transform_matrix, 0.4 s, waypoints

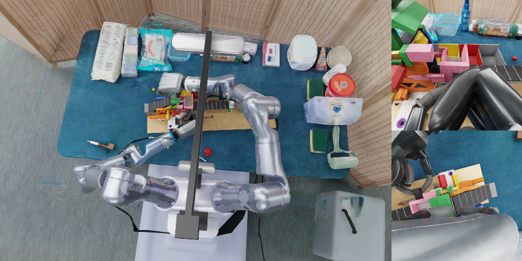R 402 145 203, -27 8 -96, 13 99 5, 13, tips -10 102 112, -23 122 132, -28 81 85, -45 82 78, -63 85 73. L 363 57 114, 86 10 -50, 13 -99 2, 13, tips -6 95 114, 14 113 144, 16 84 79, 34 89 74, 51 87 66. Camera -70 -10 1304, 29 3 -96, 9 -100 0
right matrix: -0.954 0.131 -0.271 0.402 0.113 0.990 0.083 0.145 0.280 0.049 -0.959 0.203; gripper: 0.013; thumb: -0.010 0.102 0.112; index: -0.023 0.122 0.132; middle: -0.028 0.081 0.085; ring: -0.045 0.082 0.078; little: -0.063 0.085 0.073
left matrix: 0.495 0.127 0.860 0.363 0.080 -0.992 0.101 0.057 0.865 0.019 -0.501 0.114; gripper: 0.013; thumb: -0.006 0.095 0.114; index: 0.014 0.113 0.144; middle: 0.016 0.084 0.079; ring: 0.034 0.089 0.074; little: 0.051 0.087 0.066

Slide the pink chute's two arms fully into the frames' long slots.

right matrix: -0.954 0.133 -0.267 0.403 0.117 0.990 0.075 0.143 0.275 0.040 -0.961 0.199; gripper: 0.011; thumb: -0.010 0.102 0.113; index: -0.023 0.123 0.133
left matrix: 0.464 0.154 0.872 0.366 0.089 -0.988 0.128 0.051 0.881 0.018 -0.473 0.114; gripper: 0.000; thumb: -0.006 0.094 0.115
